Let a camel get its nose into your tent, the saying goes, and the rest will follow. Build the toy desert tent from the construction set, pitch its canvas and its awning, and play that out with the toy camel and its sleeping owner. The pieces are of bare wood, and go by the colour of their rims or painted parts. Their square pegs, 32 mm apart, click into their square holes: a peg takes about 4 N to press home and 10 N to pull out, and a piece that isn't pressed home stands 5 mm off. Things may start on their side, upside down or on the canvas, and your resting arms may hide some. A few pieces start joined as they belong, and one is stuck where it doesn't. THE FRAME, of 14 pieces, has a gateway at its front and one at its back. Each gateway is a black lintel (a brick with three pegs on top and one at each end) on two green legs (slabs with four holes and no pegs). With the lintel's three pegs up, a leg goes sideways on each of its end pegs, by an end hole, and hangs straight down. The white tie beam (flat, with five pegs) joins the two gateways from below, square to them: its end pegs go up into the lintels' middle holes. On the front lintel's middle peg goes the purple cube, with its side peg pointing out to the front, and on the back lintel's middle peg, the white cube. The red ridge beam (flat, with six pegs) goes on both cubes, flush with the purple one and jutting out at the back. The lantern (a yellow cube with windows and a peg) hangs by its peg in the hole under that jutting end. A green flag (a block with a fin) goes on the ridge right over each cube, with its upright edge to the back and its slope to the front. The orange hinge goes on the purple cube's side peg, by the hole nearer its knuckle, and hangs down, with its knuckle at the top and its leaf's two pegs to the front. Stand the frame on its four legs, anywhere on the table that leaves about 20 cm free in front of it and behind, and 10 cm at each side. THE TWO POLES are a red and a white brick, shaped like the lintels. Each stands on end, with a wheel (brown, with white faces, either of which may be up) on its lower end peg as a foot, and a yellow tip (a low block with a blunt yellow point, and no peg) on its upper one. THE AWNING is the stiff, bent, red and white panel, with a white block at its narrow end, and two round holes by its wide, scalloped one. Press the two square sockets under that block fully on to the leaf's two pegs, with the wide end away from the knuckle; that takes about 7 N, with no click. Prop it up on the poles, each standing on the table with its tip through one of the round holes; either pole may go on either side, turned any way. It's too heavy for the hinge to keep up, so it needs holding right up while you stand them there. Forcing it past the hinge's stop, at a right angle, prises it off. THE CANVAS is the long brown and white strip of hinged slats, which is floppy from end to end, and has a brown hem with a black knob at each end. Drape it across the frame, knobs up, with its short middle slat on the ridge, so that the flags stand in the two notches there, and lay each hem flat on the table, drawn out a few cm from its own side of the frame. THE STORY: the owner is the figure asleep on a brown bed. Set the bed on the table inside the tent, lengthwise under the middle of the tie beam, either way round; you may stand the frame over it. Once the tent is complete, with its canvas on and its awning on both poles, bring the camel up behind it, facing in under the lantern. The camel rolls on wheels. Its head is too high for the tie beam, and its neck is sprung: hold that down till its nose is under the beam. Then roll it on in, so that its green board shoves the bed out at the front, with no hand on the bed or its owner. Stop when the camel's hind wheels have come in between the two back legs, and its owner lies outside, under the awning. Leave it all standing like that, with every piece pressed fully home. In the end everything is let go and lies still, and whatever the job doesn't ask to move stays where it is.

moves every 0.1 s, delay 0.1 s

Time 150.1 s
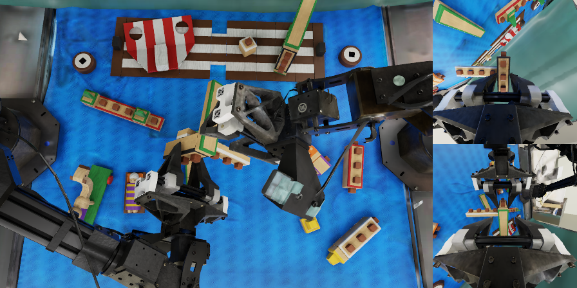C578 R501611277431573499429433522058 L485628276497533594425437520031

R504502499 L468476493502505501490
R502503499 L463477491503506502490
R502503500 L467482493504506503490
R502502500 L467484494504506503490
R502503500 L465483494504507502490
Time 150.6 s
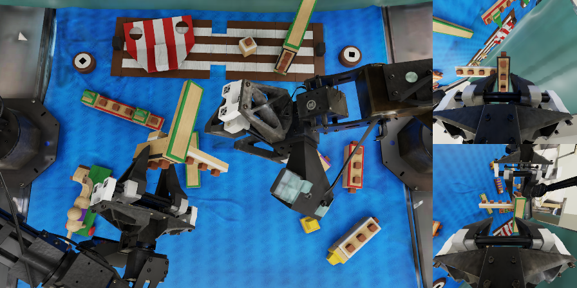C578 R501611277432573499429434522058 L474618273503530595427436523031

R502502500 L464483494503507502490
R503501499500500498500 L464482494503509501490
R504499498501499496500 L463482494503510501490
R504497498501499496500 L465483494502510500490
R497508495502497492500 L465484494502511500490
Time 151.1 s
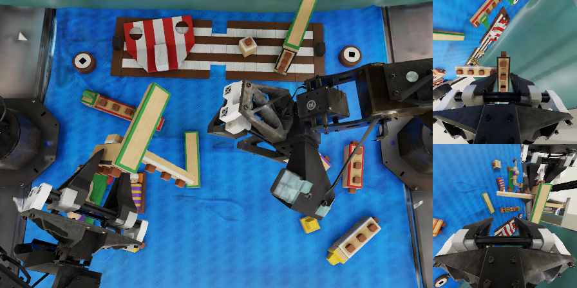C578 R503612277435576499426437522058 L457608269517528594431436532031

R491520492503496488500 L464484494501512499490
R488528491503496486500 L467486494501512499490
R487531490503495485500 L467486494499513499490
R486532488504494483500 L466486494498515498490
R489526489503495487500 L473490495499512499490
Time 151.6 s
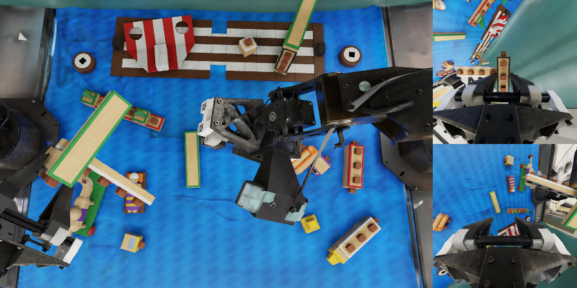C578 R499622275452588500413453515058 L443599266536531588435441548031

R488527489503495486500 L477492495499513499490
R486532488503494484500 L477492495499513499490
R489524490502495487500 L482495496500510499490
R489525489502494487500 L486497496500509499490
R488529488503493485500 L488498497500509500490
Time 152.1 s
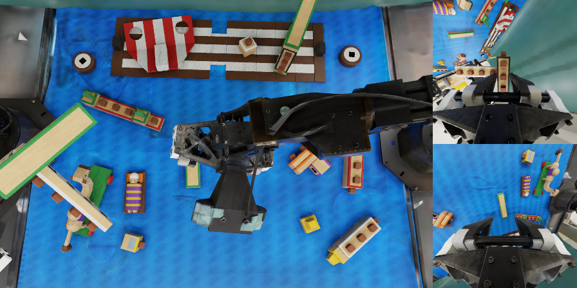C578 R494634272472596501404472507058 L434594264551535578443446562031

R490526489502495488500 L490499496501508500490
R489527488502494488500 L495502496503504500490
R488527488502493488500 L499505497504502501490
R489526489502494488500 L500506497505501501490
R492522490501495491500 L501506497505501501490
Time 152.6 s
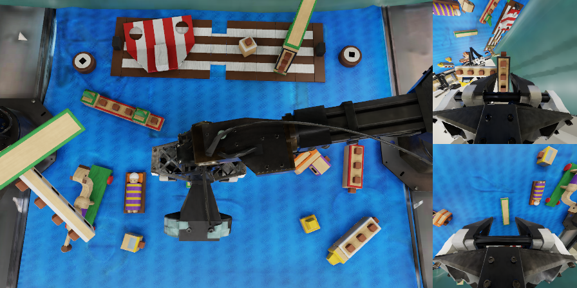C578 R489648269492600502400492499058 L431593263556537574446449567031

R494518492500496494500 L501506497505500501490
R495516492500496495500 L501507496505500501490
R496512493500497496500 L501507496506501501490
R498507494501497498500 L501507496505501501490
R499505495 L501507497505500501490
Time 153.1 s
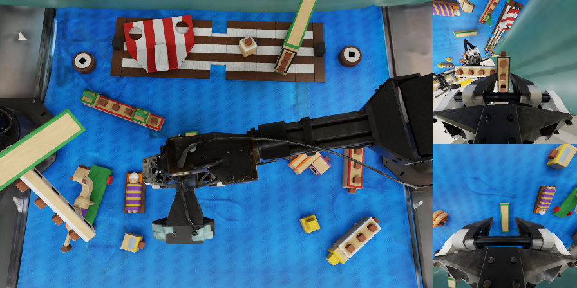C578 R486655268500600502400500496058 L431593263556537574446449567031

R499505494 L501507497505500501490
R499506496 L501506496505501501490
R500506497 L501506497505501501490
R501507497 L501506497505501501490
R502507497 L501506497505500501490
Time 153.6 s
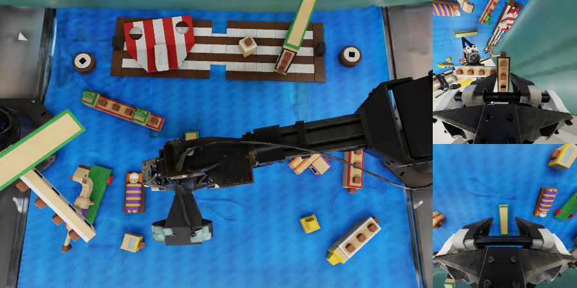C578 R485658267498600502400499495058 L431593263556537574446448567031

R503506497 L501506497505500501490
R504503497 L501506497505501501490
R504503497 L501506497505500501490
R504501497 L501506497505500501490
R504501497 L501506497505501501490
R504501497 L501506497505501501490
R504501497 L501506497505500501490
R503501497 L501506497505500501490
R503501497 L501506497505500501490
R503500498 L501506497505501501490
R503500499 L501506497505501501490
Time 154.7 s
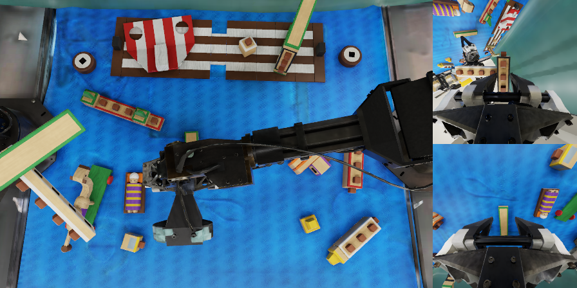C578 R486659267499600503400499495058 L431593263556536574446448566031

R503501498 L501505498504500500490
R502499498 L501504498504500500490
R502499498 L501504498503500501490
R502500498 L501504498503501501490
R502500498 L501504498503501501490
R502499499 L501504498
L501504498
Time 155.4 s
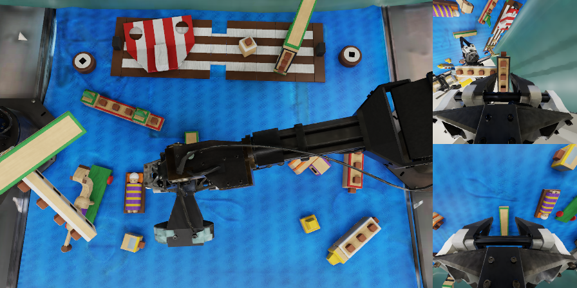C578 R486660266499600503400499494058 L431594262556536575447447566031

L501504498
R500498500 L501504498
L501504498
L500503499
hold
hold
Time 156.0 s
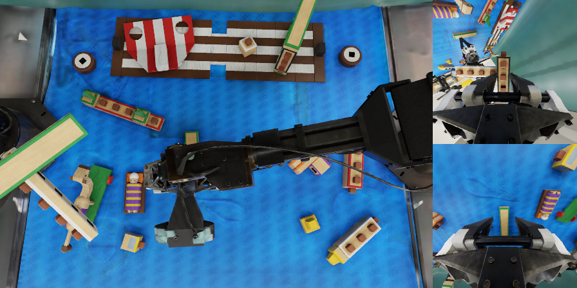C578 R486660266499600503400500494058 L431594262556535575447445565031

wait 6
R500508499
R500515499
R501518500
R502519500
R502520500
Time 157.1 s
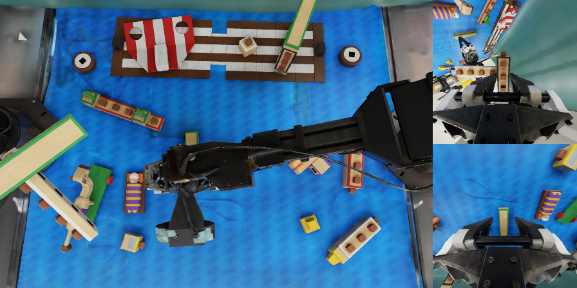C578 R486662266498600503400498494058 L431594262556534575447445565031

R502519499
R503517499
R503514499
R503514499
R502514500
